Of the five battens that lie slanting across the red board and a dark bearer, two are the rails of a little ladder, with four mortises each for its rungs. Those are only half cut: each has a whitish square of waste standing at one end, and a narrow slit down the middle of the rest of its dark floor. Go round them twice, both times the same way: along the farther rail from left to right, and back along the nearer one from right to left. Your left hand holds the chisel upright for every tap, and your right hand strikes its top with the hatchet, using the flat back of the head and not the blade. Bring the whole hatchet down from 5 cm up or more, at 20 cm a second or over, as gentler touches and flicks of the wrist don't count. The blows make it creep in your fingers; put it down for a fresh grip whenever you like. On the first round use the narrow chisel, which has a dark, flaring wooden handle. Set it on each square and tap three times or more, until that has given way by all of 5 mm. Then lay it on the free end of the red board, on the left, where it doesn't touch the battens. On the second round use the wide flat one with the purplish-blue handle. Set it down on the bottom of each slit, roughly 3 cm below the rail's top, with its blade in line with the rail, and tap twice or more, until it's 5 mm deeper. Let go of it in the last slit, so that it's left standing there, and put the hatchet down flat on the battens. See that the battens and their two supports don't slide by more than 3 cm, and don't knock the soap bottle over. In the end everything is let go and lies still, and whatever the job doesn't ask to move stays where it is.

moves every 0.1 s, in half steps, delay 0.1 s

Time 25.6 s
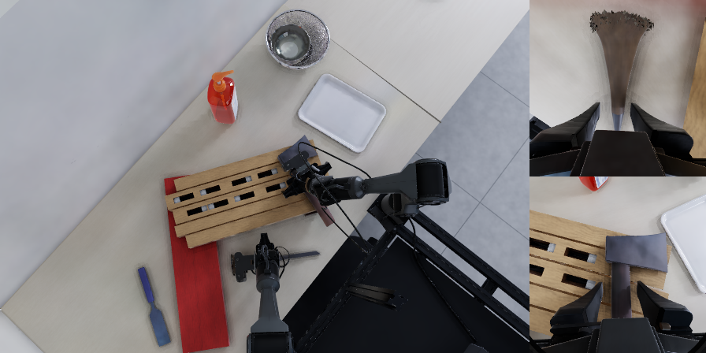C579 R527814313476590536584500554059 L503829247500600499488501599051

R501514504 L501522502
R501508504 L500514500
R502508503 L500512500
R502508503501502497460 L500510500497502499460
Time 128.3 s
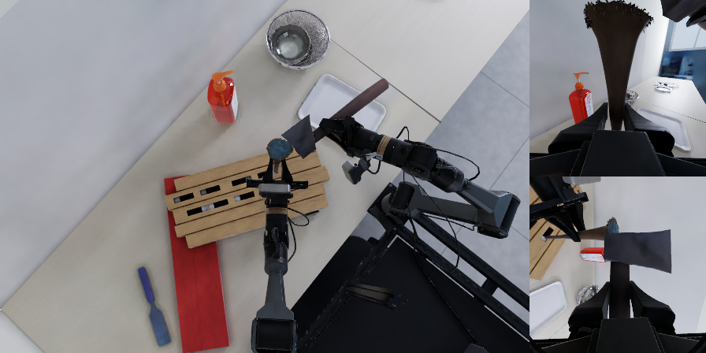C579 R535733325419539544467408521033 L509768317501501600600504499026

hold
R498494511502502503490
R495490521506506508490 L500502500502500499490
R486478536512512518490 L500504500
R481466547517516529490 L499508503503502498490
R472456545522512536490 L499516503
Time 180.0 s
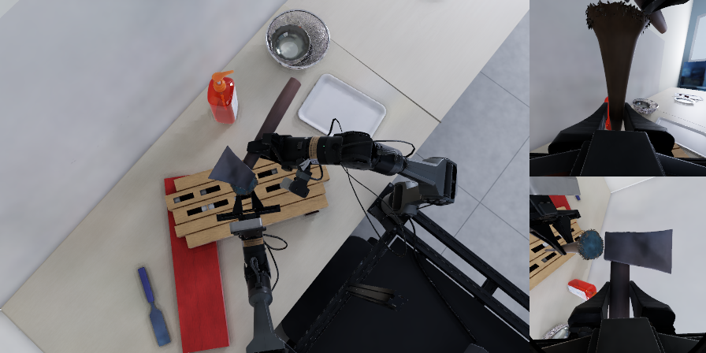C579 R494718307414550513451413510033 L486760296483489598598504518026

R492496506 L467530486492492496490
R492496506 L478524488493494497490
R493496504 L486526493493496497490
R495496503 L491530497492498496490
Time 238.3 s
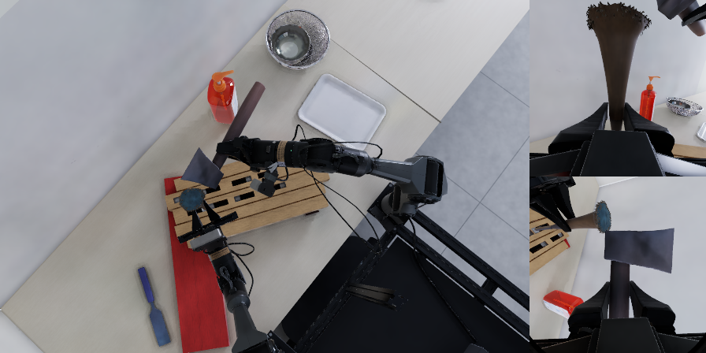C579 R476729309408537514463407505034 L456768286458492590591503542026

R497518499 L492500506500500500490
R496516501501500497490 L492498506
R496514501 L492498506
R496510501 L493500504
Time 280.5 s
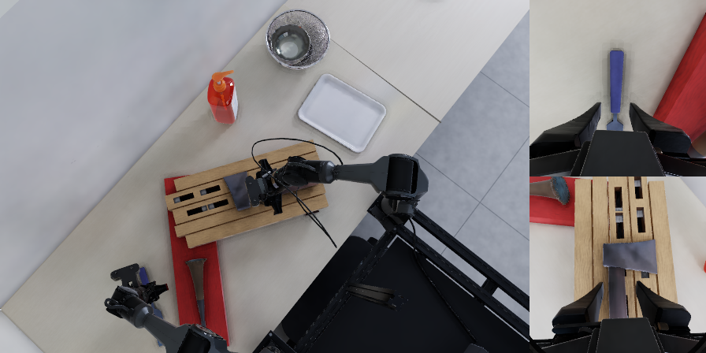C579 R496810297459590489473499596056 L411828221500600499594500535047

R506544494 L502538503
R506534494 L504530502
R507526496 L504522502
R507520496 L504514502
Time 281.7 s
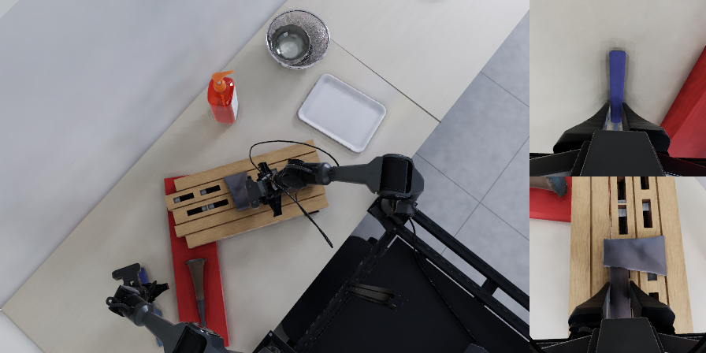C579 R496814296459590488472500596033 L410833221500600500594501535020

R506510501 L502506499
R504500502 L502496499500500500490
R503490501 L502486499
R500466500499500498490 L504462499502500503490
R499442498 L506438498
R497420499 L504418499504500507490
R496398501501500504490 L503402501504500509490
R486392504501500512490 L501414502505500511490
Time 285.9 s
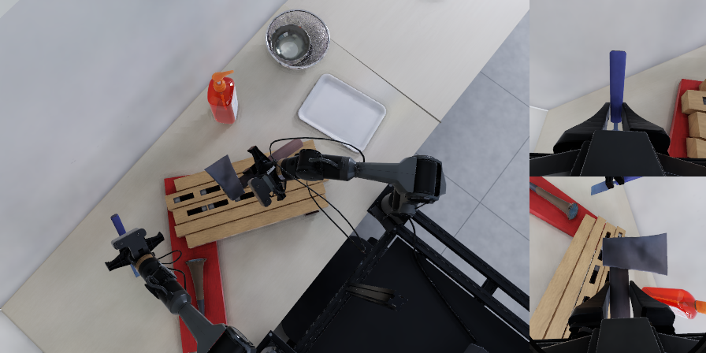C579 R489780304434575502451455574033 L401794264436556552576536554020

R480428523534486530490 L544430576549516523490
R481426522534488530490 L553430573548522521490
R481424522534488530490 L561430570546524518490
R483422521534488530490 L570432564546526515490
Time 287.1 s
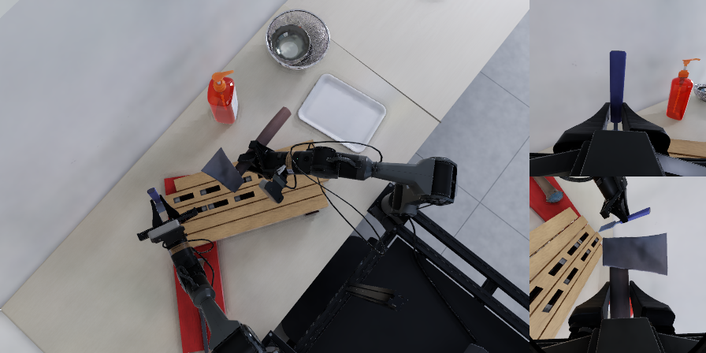C579 R487761310417554513454420539033 L430772289455503589589513544020

R492418513532494529490 L564466517525524498490
R492418510530494530490 L561472515522522497490
R491422508526496528490 L554478512521520498490
R493420507529494529490 L539490512513516498490
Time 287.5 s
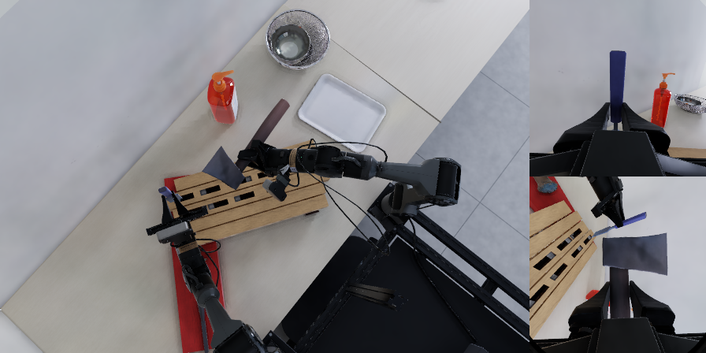C579 R487756311414548515457414528033 L437769291464494593593506536020

R494420506526496528490 L527500511509512499490
R494420506526496528490 L521510510506510498490
R494422506523496528490 L519514511503510498490
R492430503519496525490 L517512510503508498490
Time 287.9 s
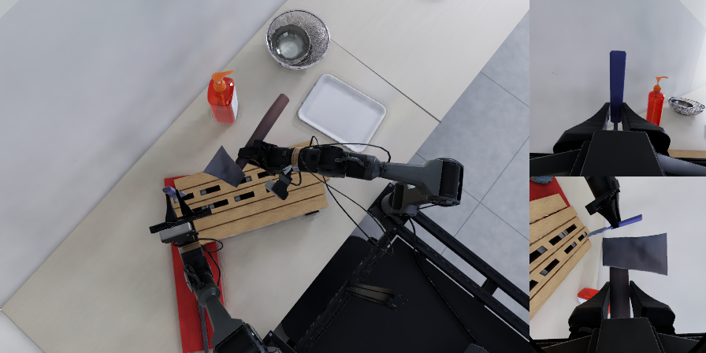C579 R487752312412544517460411521033 L440768292467492594594505533020

R494430502519496525490 L517514510503508498490
R495430503519496525490 L514516510503506498490
R495426503521496527490 L514516510503506498490
R495428503521496527490 L514512510503506498490
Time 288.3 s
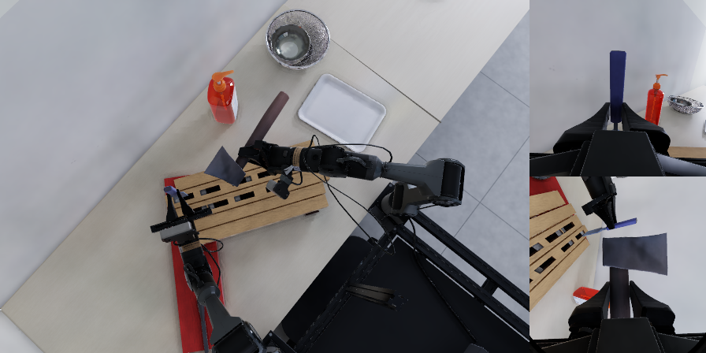C579 R487750312411542517461410516033 L440771292468493594594504533020

R493434504515498526490 L513506508504506499490
R492440503514498524490 L514502507504506499490
R492444503513498523490 L514500507506506501490
R494444502512498521490 L514500507506506501490
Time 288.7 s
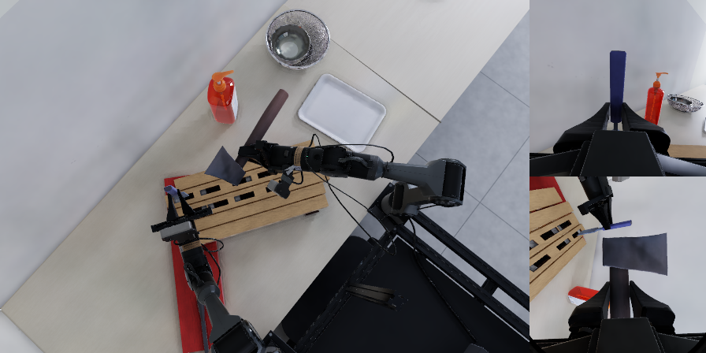C579 R487748312410540517462408513033 L440772292468494594595503533020

R494444502510498522490 L514498507506506501490
R494448502509500521490 L512498507504506499490
R494456502507500517490 L509498503
R496468501503500512490 L504500502
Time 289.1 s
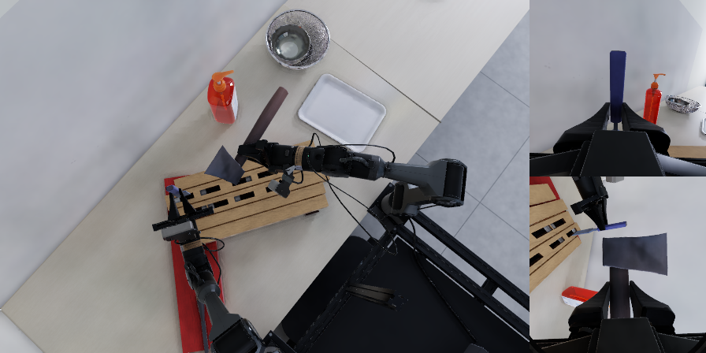C579 R487745313408534518467406510033 L441772293470492595595503531020

R497482499503500508490
R497490499
R499496498
hold
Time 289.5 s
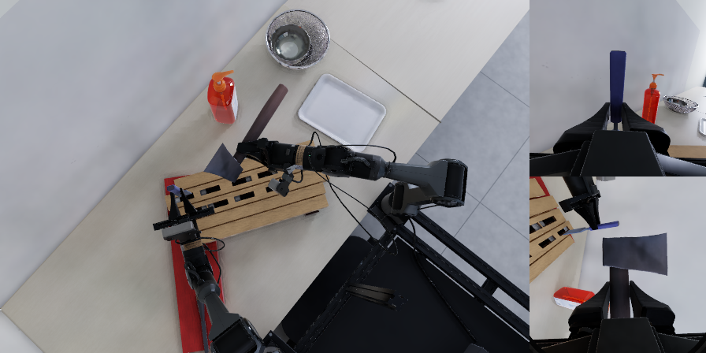C579 R486742313407530519471405508033 L442772293471492595595502530020

hold
hold
hold
R490496499499498503490
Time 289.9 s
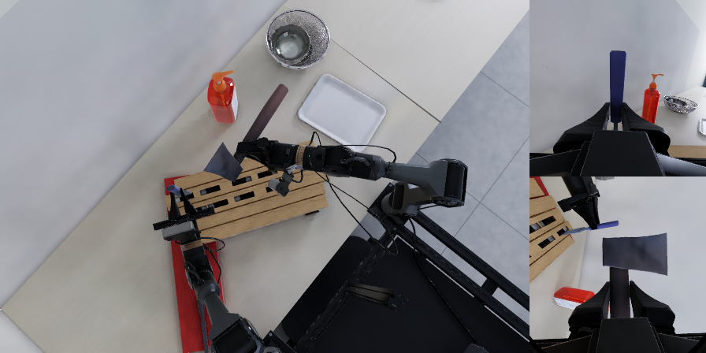C579 R486742313407530519471405509033 L442772293471492595595502530020

R480494499501498504490 L500500500498500501490
R455486497502496513490 L498504501497500502490
R433484497502496518490 L497506502495502503490
R416486496503494522490 L495516503494500502490
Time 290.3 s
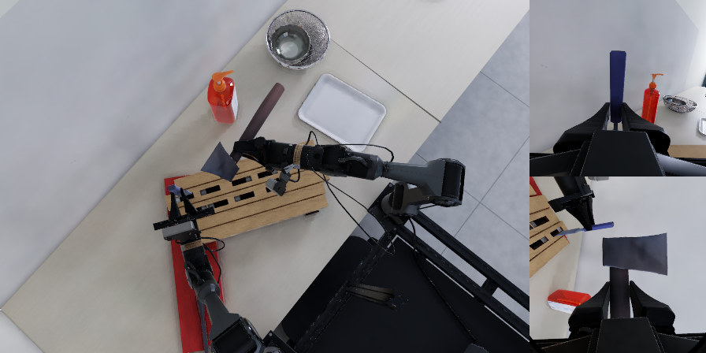C579 R482739313405525519476403507033 L442772293471492595596503529020

R411488492504494524490 L492524506493500500490
R410488491503494527490 L489532505492498498490
R408486489502494528490 L488534508491498497490
R415488487503494529490 L487532506492498498490
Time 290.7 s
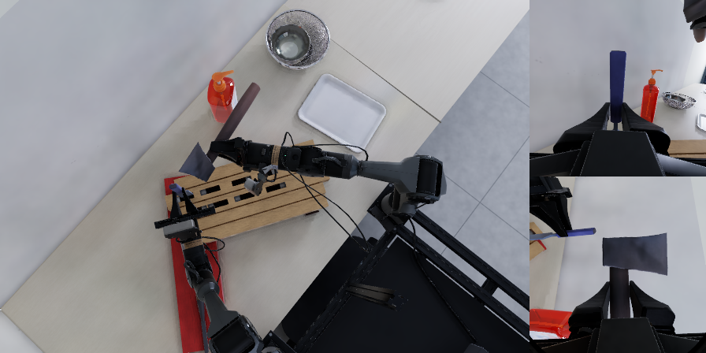C579 R468738313402512516488401504033 L442775294472495596596503528020

R425488488503494529490 L489534505491498497490
R442490489502494525490 L491528504493498497490
R452492489502496521490 L492518503
R462492490502496518490 L492512503
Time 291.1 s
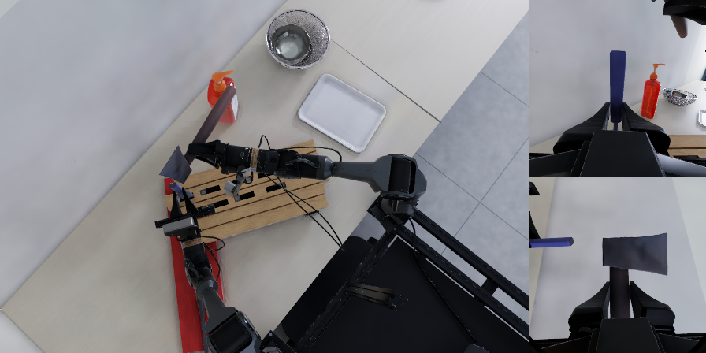C579 R455738311401499513502400503033 L441781295472499596596502528020

R469490490502498518490 L492508503497500499490
R476490492503498515490 L494504502
R481490493502498513490 L494502502
R486490497499500510490 L493504500
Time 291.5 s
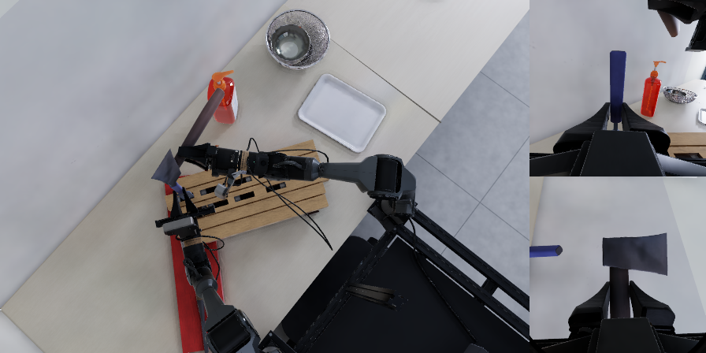C579 R449738310401491512509400502033 L441782296473500596596502527020

R488490496499500510490 L493504500
R487492494501500512490 L493506500
R487492494501498512490 L493508500
R492492496500500507490 L493508500
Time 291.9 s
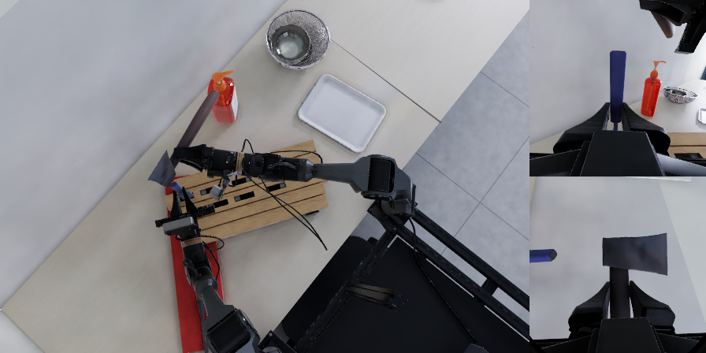C579 R446739309402486511514401501033 L441782296473500596596502527020

R497492499 L493508500
R502490499 L493508500
R503488501 L493508500
R503490501 L493508500
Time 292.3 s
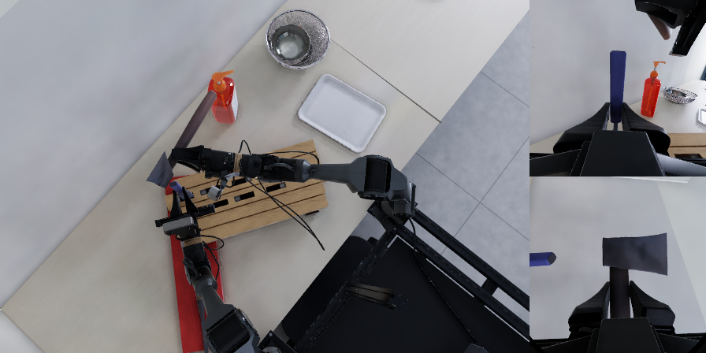C579 R445739309402485510515401501033 L441782296473499596596502527020

R503490501 L494508499
R503492501 L493506497
R503494501 L496504498
R502494499 L496504498
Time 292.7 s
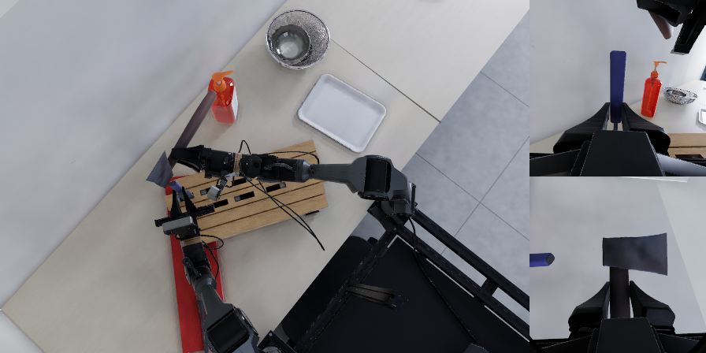C579 R445739309402485511516401501033 L441783296473499596596501527020

R502494499 L496504498
R502496499 L496504498
R502496499 L496504498
R503496501 L499504498
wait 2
R494552502501500490490
R485654503498500468490
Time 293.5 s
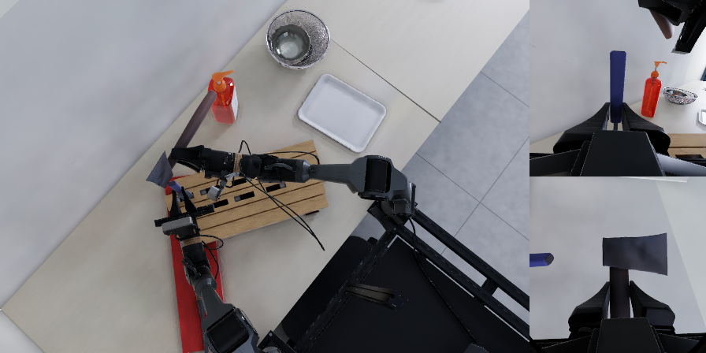C579 R445738309402484511516401501033 L441783296473499596596501527020

R485702503497500459490
R487676502496500462490
R489624502498500472490
R496562501500500486490
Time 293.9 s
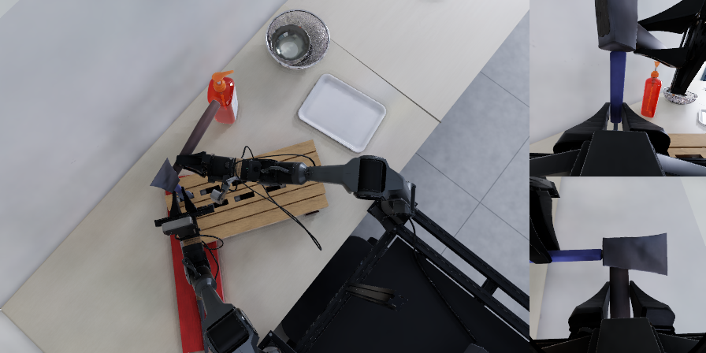C579 R445757309401497511503400504033 L441783296473500596596501527020

R497544499504500488490
R497544499504500488490
R497544499504500488490
R497542499502500489490
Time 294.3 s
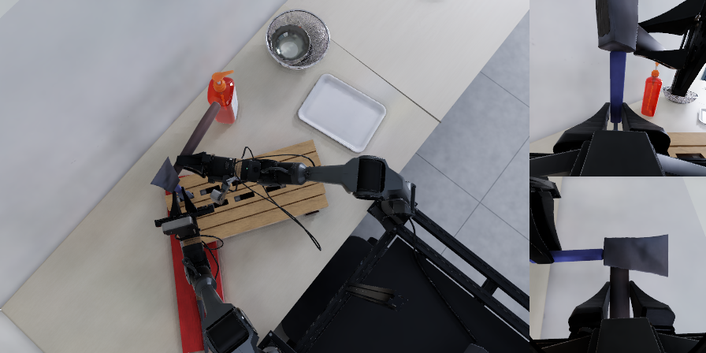C579 R445758309401497511503400504033 L440783296473500596596501527020

R497540499502500489490
R497538499502500489490
R497536499501500490490
R497534499501500490490
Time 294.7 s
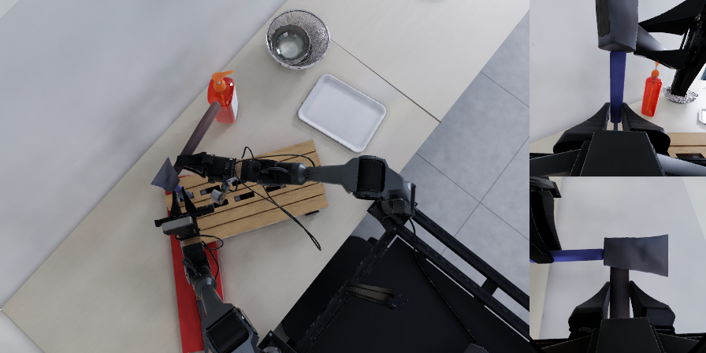C579 R445758309401497511503400503033 L441784296473500596596501527020

R497532499501500490490
R497532499501500490490
R497530499502500492490
R497528499502500492490
R497526499502500492490
R497524499500500493490
R498524501500500493490
R498520501500500493490 L500496500
R498520501500500493490 L500496500
R498520501501500494490 L500496500
R498518501 L500496500
R498518501
R498516501
R498516501
R498514501
R498514501
R500514500
R499512498
R499510498
R500510500
R500508500
R500508500
R500508500
R500508500
R500506500
R500506500
R500506500
R500506500
R500506500
R500506500
R500476500501500504490 L500504500
R500448500499500510490 L500510500
R503422501501500516490 L500510500
R504400499502500521490 L500508500
R509384499502500525490 L500508500
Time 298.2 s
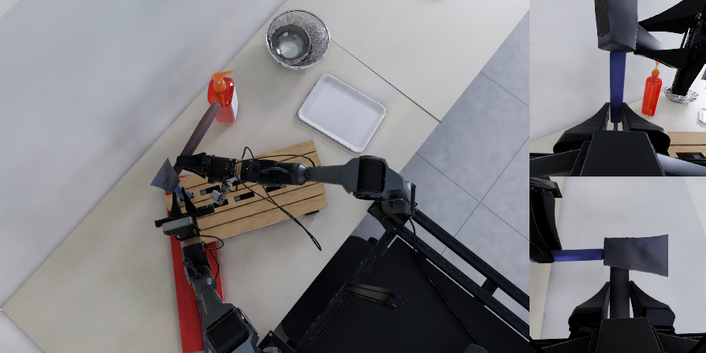C579 R445758309401499511502400503033 L440784296472500596596501528020

R509374499501500531490 L501506502
R512372499501500533490 L501506502
R514362500500500536490 L501506502
R516356499498500537490 L501506502
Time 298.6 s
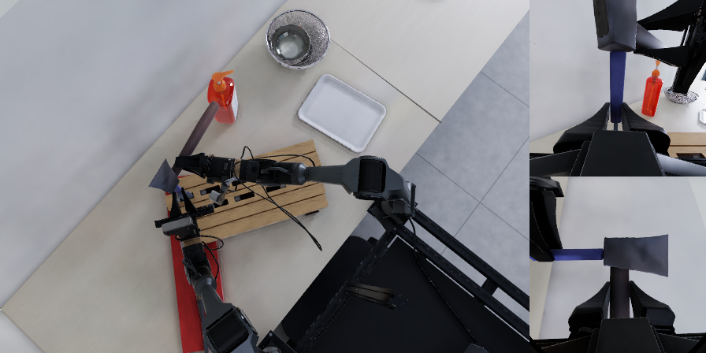C579 R445758308401501511499400501033 L440784296472500596596501528020

R516356499498500537490 L501506502
R517352501498500540490 L501506502
R517352501496500541490 L501504502
R519352499496500541490 L501504502
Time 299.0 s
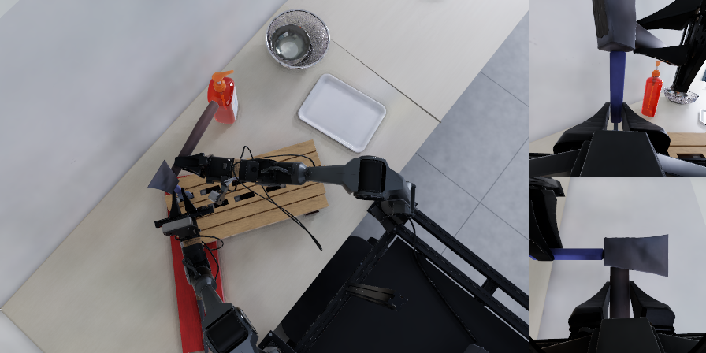C579 R444757308401502511498400500033 L440784296472499596596501528020

R520354501496498541490 L501504502
R520354501496498541490 L501504502
R519354499495500542490 L501504502
R519354499495500542490
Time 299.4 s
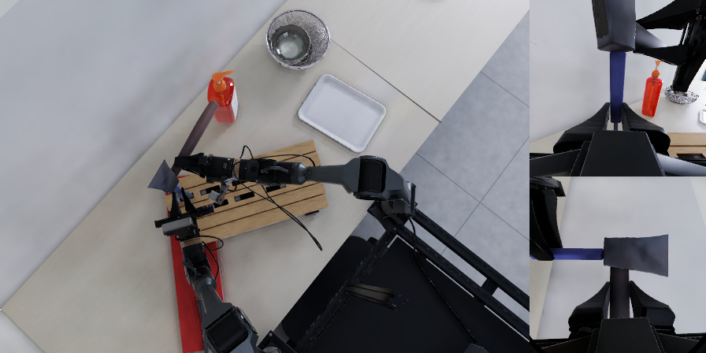C579 R444757308401502511498400499033 L440784296472499596596501528020

R519354499495500542490
R522354500495500542490
R522358500495498542490 L498504501498498494490
R523356499495498542490 L498502501499498491490
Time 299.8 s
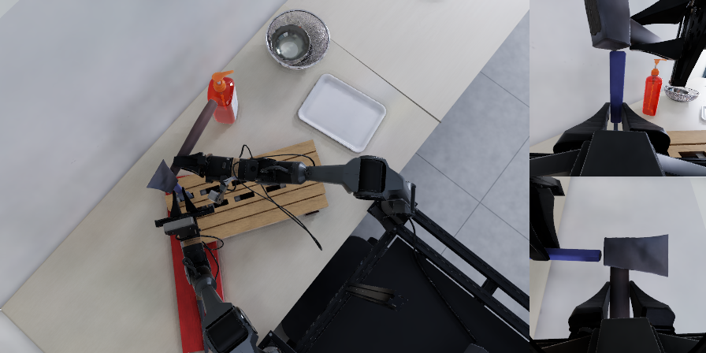C579 R444756308401502511498400498033 L441784296473499596596505527020

R523356499493500543490 L498504501499498491490
R524360500495500542490 L500504500500498493490
R524364500493500541490 L500504500500500493490
R526368499493500541490 L502504499
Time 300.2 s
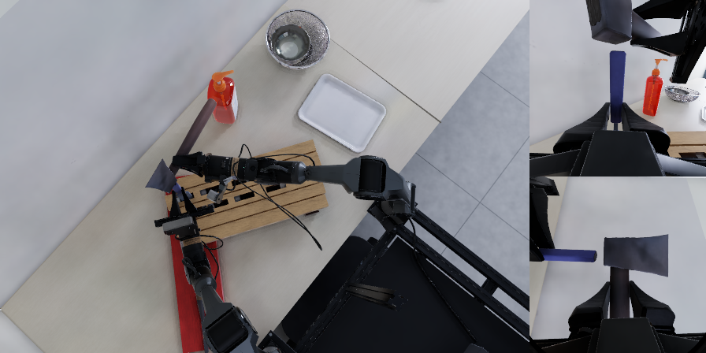C579 R444754308401501510499400498033 L440784296472499596596504528020

R526368499493500541490
R526368499493498541490
R525368498493498541490
R523378499495498539490
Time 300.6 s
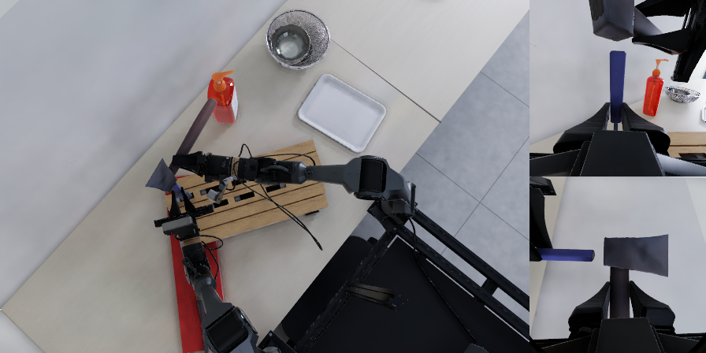C579 R444752308401499511501400499033 L440784296472500596596503528020

R519402499498500533490
R514438500501500523490
R506478501499500510490
R497510502
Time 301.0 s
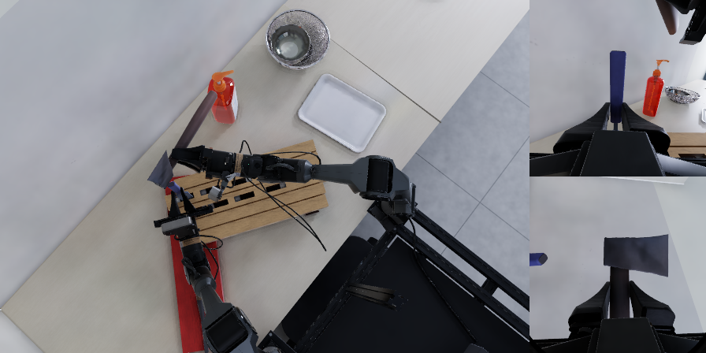C579 R446735308402482510518402501033 L440784296471500596596502529020

R492524503
R492524503
R494522502
R496518501
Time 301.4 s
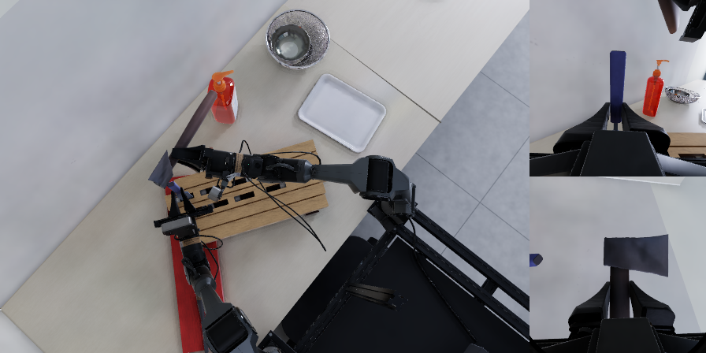C579 R446735308402481510519402501033 L440784296471500596596501529020

R498512501
R498506501
hold
hold
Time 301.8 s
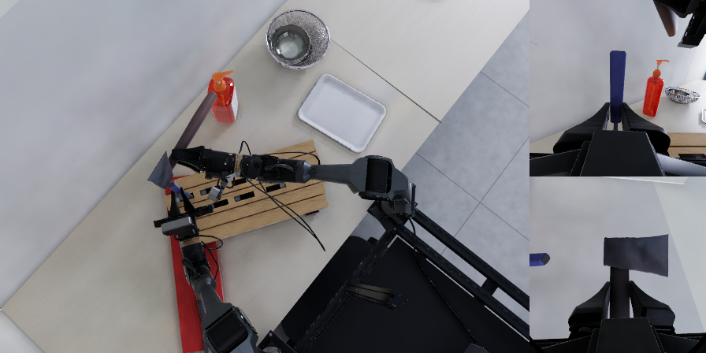C579 R446737308402483510517401501033 L440784296471500596596501529020

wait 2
R494552502501500490490
R484652501498500468490
R484698501497500459490
R487664502497500466490
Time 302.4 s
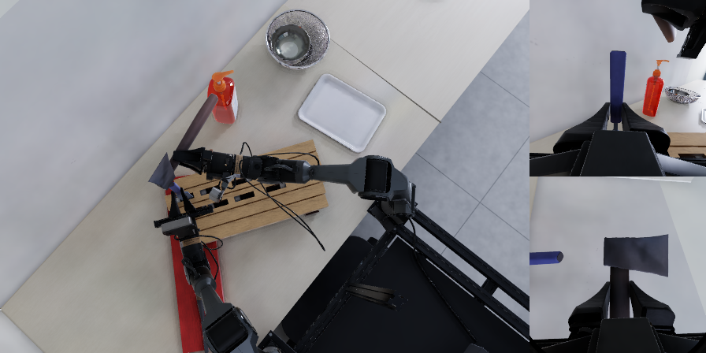C579 R446746308401490511511401502033 L440784296471500596596501529020

R493600500498500479490
R499534498502500492490
R498532497506500491490
R498532497506500491490
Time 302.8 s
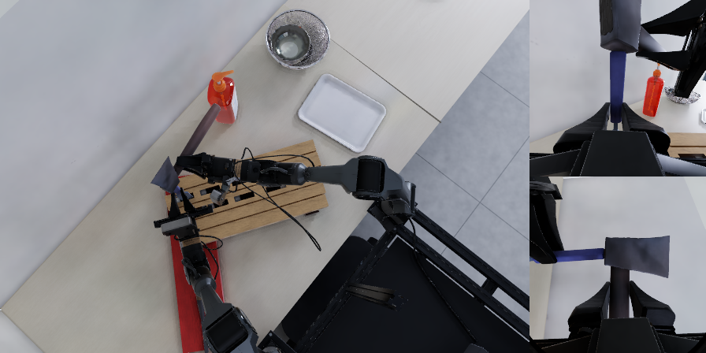C579 R445759309401498511503400506033 L439784296471500596596501529020

R498532497506500491490
R499532498506500491490
R499530498503498491490
R499530498502498492490
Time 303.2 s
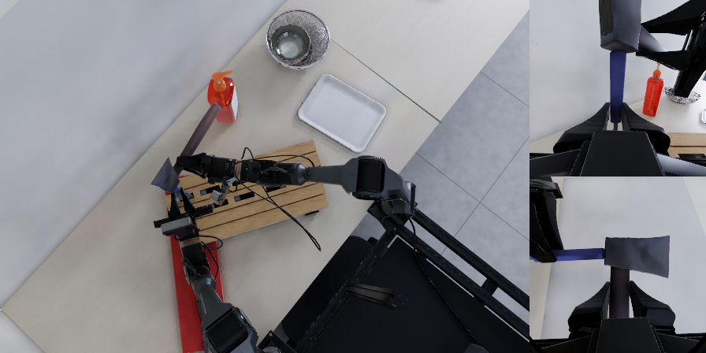C579 R445759309401498511503400504033 L440784296471500596596501529020

R499528498502500492490
R499526498502500492490
R499526498502500492490
R499524498502500492490
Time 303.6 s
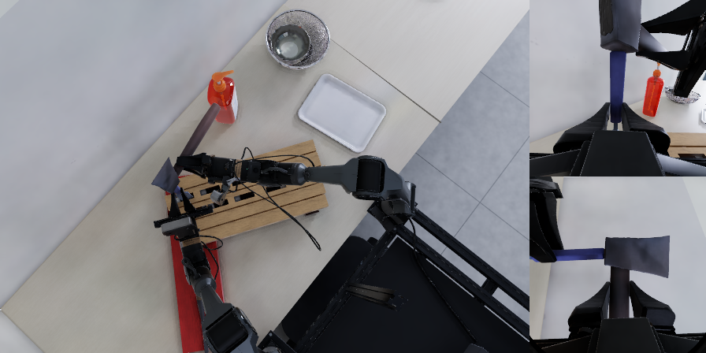C579 R445759308401497511503400503033 L440784296471500596596501529020

R499522498502500492490
R499522498500500493490
R499522498500500493490
R499520498500500493490
R499520498501500494490
R497518499
R498516501
R498518501
R497516499
R497514499
R498514501
R498514501
R498514501
R499512498
R499512498
R500512500
R498510501
R498510501
R500510500
R500508500
R499508498
R500508500
R500506500
R500506500
R500506500
R500504500
R500504500
R500504500
R500486500499500503490
R500468500502500506490
R501440502501500512490 L500498500
R504412502502500518490
R507388503502500525490 L500496500
R519366507501502531490 L500490500504500502490
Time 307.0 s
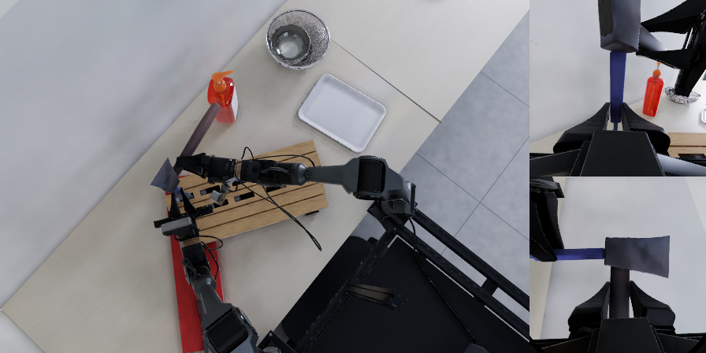C579 R445758308401499511501400502033 L440784296471500596596501529020

R532342508500502536490 L502484499505500504490
R532346508500502536490 L502484499
R529352507497502538490 L500486500
R527354508495500539490 L500486500
